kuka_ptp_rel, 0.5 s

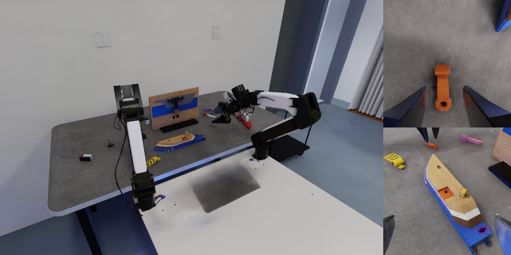R joints 11 42 32 -27 -42 -29, 211 -146 172, 43 76 -49, 87 -49 0, 87. L joints -11 110 81 -56 7 64, 362 213 38, 2 -13 -99, -97 -26 1, 34. Camera -577 430 666, 75 -43 -49, -50 -87 0

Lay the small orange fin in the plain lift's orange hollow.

R: GRIP(88.2)
L: PTP_REL {A1 -0.30, A2 1.15, A3 -1.92, A4 3.13, A5 -0.05, A6 -0.32}
L: GRIP(33.3)
